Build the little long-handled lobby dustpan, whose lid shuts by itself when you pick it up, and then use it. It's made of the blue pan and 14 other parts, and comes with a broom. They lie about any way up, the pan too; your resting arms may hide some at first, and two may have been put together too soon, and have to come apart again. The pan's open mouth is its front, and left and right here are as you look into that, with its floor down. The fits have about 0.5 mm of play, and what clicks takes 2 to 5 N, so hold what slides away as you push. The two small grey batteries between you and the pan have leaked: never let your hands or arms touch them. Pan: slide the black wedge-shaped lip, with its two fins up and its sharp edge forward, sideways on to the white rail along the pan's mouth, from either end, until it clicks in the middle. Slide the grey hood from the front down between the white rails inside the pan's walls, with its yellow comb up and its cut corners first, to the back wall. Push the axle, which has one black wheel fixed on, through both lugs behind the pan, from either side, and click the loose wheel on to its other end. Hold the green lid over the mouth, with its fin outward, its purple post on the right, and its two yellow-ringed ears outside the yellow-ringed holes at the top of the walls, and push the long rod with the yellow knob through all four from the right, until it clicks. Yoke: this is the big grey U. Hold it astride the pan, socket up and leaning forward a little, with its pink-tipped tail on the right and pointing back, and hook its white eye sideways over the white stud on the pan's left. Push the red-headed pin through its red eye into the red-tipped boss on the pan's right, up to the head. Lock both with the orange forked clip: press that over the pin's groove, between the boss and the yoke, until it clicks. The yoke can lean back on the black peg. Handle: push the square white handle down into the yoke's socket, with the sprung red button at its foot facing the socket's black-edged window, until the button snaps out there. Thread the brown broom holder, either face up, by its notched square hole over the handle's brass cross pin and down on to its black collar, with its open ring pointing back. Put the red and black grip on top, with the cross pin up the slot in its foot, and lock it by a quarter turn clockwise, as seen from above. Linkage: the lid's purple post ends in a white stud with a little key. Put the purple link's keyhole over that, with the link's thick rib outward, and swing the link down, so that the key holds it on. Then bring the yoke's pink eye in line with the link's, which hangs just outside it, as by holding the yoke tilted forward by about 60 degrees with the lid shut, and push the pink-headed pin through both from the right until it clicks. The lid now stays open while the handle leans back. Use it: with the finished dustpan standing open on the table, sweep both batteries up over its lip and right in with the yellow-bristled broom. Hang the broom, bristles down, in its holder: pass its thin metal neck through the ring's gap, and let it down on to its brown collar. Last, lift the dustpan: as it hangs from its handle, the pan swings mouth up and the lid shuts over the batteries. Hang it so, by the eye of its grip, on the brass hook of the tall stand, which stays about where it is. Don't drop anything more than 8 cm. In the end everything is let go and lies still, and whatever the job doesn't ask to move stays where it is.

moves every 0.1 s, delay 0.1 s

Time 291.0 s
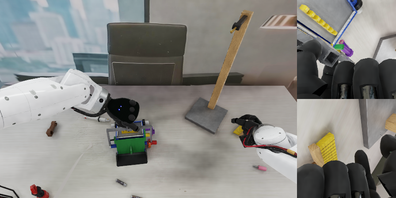C547 R600657363438535570426443463026e612580250 L486640346500600499599501510016e409562287

R532501474508490482500e507501474
R527501472507489482500e507499475
R522500471506488483500e507497477
R518501470504487484500e507495478
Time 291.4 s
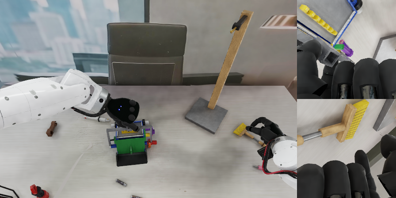C547 R612655354437543564423470444026e615580240 L486640346500600499599501510016e409562287

R514502469503486484500e506494480
R510503469502485485500e506493481
R507505469500484486500e505492483
R505505469499485487500e505492485
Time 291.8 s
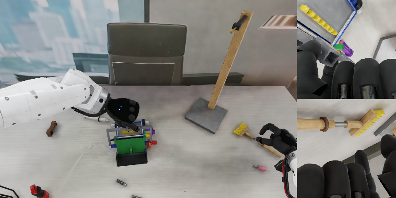C547 R616655343435555552433491426026e618577233 L486640346500600499599501510016e409562287

R504506469498485489500e505491486
R501507469497485490500e504491488
R501507471497487490500e504492489
R500507473497487492500e503492491
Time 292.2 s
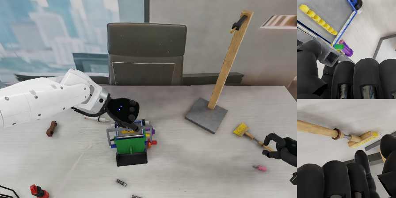C547 R617657331435567537451500413026e619574228 L486640346500600499599501510016e409562287

R499507474496488494500e503493493
R501507477496490494500e502494494
R501506481497492495500e502495495
R500505484498493496500e501496496
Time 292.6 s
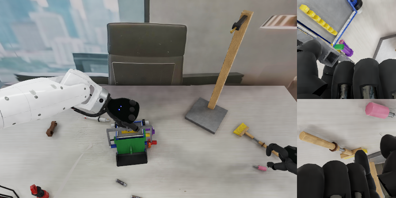C547 R616660322437574523466500406026e620571225 L486640346500600499599501510016e409562287

R500503488498495497500e501496497
R501502493498498499500e501498499
R500501497e500499500
hold
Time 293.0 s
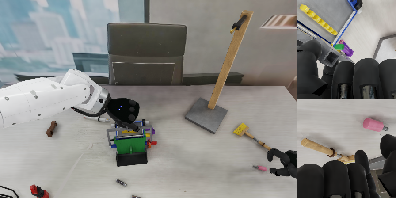C547 R617661318438577518471499404026e621571224 L486640346500600499599501510016e409562287

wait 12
R496509502
R492519503
R490519504
R491515504
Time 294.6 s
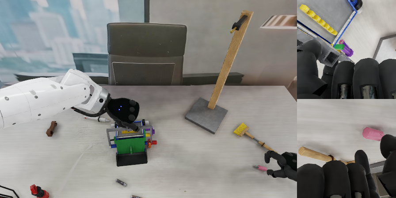C547 R615665318439577517472498404026e619574224 L486640346500600499599501510016e409562287

R494511503
R494510502
R496506502501500500472
R498502502501500500472
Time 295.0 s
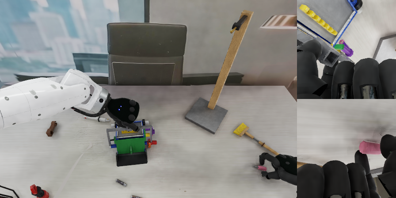C547 R613670319438577517472498404019e617579225 L486640346500600499599501510016e409562287

R500501501500500500492
R500500501500500500492
R500500500500500500492
R499489500
R499478500
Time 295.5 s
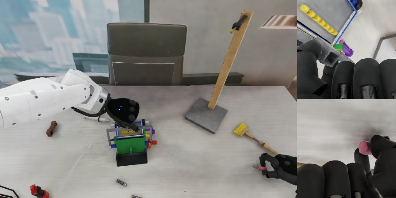C547 R613669319438577517471499404011e617578225 L486640346500600499599501510016e409562287

R501472500
R502472499
R501484498
R501495498
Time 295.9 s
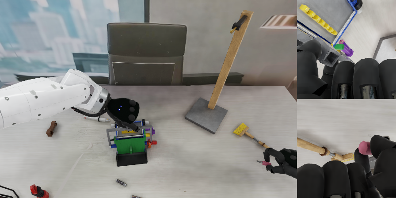C547 R613660319438577518471499404011e621570224 L486640346500600499599501510016e409562287

hold
hold
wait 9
R486500506500498500492 L501499496504500500490
R472500511499497501492 L501499492509500500490
